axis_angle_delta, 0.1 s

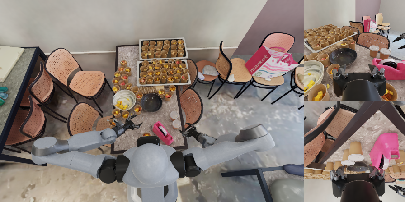R 312 -273 128, 66 50 -55, -60 80 0, 82. L 376 66 185, 55 -67 -50, -77 -63 0, 77. Camera -85 -9 1356, 47 -3 -88, -7 -100 -1

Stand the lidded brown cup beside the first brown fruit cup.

done
